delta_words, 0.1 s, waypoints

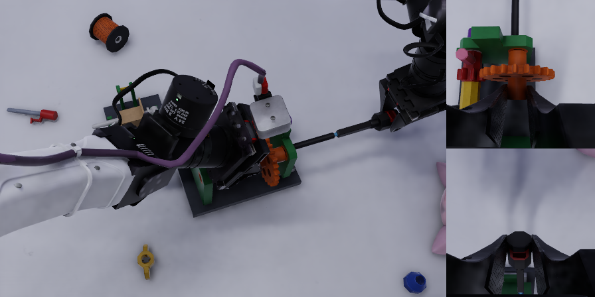R 314 617 396, 24 96 10, 33 2 -94, 28. L 79 613 309, 81 51 29, 33 0 -94, 22. Camera 706, 5 88 47, 100 -5 0

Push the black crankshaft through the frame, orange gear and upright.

R left 5 down 3 near 7 tipnear 1 close 28 L up 1 cw 1 close 22
